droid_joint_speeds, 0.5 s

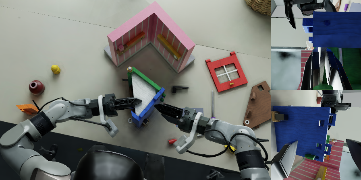R joints -33 -75 38 1 -36 -60 -9, 237 -75 137, 18 93 -31, 5 31 95, 82. L joints -26 55 -42 -9 44 -32 14, 249 -6 126, 32 -95 1, -1 -1 -100, 8. Camera 77 -32 936, 25 5 -97, 20 -98 0

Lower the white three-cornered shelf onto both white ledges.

[0.00, 0.00, 0.00, 0.00, 0.00, 0.00, 0.00, 0.01, 0.02, -0.10, -0.07, 0.20, 0.19, -0.04, 0.19, 1.00]
